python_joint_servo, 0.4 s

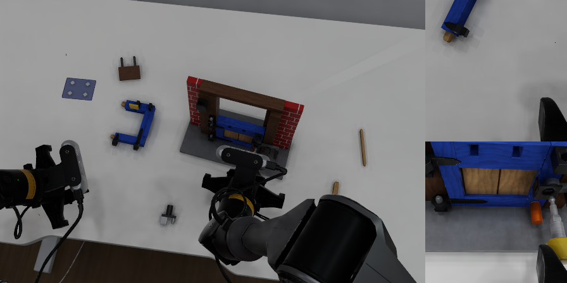R joints 63 128 -55 92 -47 -30, 302 -47 62, 73 -13 -67, -15 -99 3, 16. L joints 14 103 -16 70 -26 12, 234 263 65, 35 -35 -87, -89 -40 -21, 19. Camera 5 -17 886, 39 5 -92, 13 -99 0
right.servo_j([1.108, 2.239, -0.967, 1.608, -0.816, -0.520])
right.gripper.move(0.016)
left.servo_j([0.245, 1.793, -0.286, 1.215, -0.458, 0.213])
left.gripper.move(0.019)

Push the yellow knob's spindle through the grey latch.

right.servo_j([1.102, 2.263, -0.977, 1.586, -0.846, -0.520])
right.gripper.move(0.000)
